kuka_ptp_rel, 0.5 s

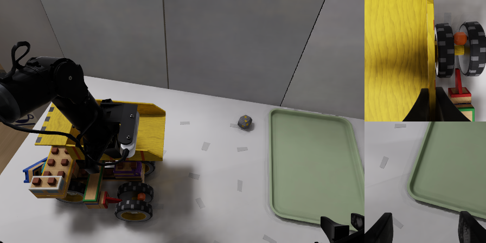R joints 22 36 -27 -7 40 7, 195 -241 215, 67 23 -70, 32 -95 0, 51. L joints -14 81 -62 -14 69 69, 251 196 198, 5 -24 -97, -98 -21 0, 4. Camera -20 -9 693, 61 14 -78, 22 -97 0

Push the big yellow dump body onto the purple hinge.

L: PTP_REL {A1 -1.59, A2 -3.28, A3 4.32, A4 0.26, A5 -0.91, A6 -1.73}
L: GRIP(0.0)
